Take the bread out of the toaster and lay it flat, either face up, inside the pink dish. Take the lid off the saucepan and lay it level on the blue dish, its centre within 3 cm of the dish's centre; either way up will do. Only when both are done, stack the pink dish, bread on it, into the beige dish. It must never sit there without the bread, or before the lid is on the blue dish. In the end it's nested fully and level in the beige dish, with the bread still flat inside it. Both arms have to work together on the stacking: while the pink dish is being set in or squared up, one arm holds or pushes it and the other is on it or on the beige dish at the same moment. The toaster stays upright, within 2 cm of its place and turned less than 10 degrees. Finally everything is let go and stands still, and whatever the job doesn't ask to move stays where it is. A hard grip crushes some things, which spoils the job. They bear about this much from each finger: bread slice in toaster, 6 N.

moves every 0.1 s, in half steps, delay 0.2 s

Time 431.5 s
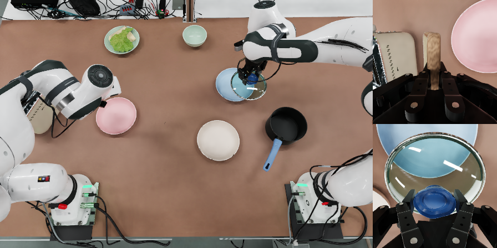C569 R565729384510597477587502549062e614607308 L391712350450584521577554468014e384597239

R465520539500494496490 L548548511514496531500
R472514535501494494490 L539540511510496525500
R471518537501494494490 L542548510509496522500
R470518534501494494490 L534550512508496520500
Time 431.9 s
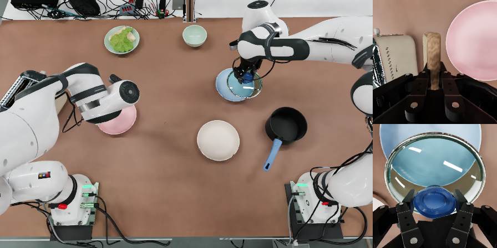C569 R562732388510597477587502549062e612611313 L399718350440576526570566471014e388596251

R471516532501494494490 L534554512507496517500
R474512530501494494490 L535554511505496509500
R478510527501494494490 L529556510502494501500
R481506524501494494490 L518552509
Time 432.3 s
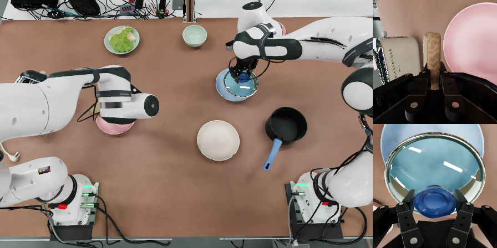C569 R559736391510597477587502549062e610615317 L404724350431566530560575473014e386595274

R485504522501494494490 L509540509505498503500
R486500520501494494490 L504524511510500507500
R487498518501494494490 L503512513512502508500
R488498519501494494490 L504506515513504506500
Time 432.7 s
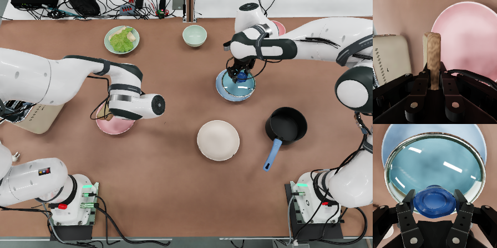C569 R557739393510597477587503549062e609618320 L407733349431568524563573473014e379600297

R490496515501494494490 L503500517513504506500
R490496515501494494490 L497502519513504504500
R490498515501494494490 L496504518513502504500
R490496515501494494490 L494504517512502504500
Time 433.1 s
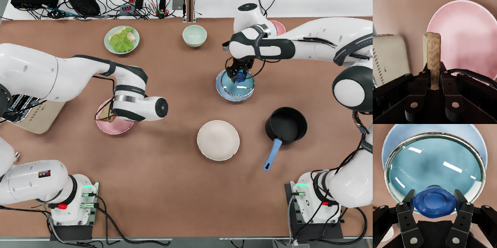C569 R556740394510597476587503549062e608619321 L409736348430567524561574472014e379603303

R491494513502494492490 L495500515512502504500
R492492512504494493490 L496496516512504504500
R492490512502494492490 L496492518512504504500
R493488510501494494490 L496490518513504504500
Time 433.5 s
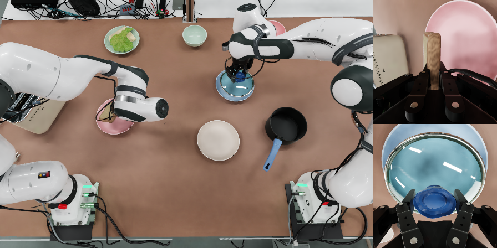C569 R556741395510597476587503549062e608620321 L409737349430567524561574473014e379604305

R495488511501494494490 L496488518513504504500
R495492511503496495490 L496492512510502503500
R496496507 L497496505505502503500
L496498503
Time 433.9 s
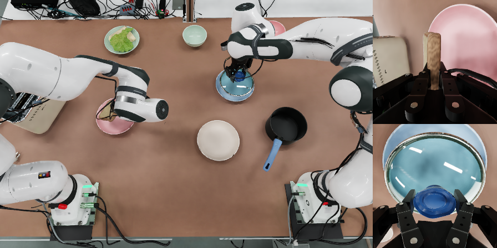C569 R555740395512597477586501551062e607621321 L408737350429565527560576475014e379604305

hold
hold
hold
hold
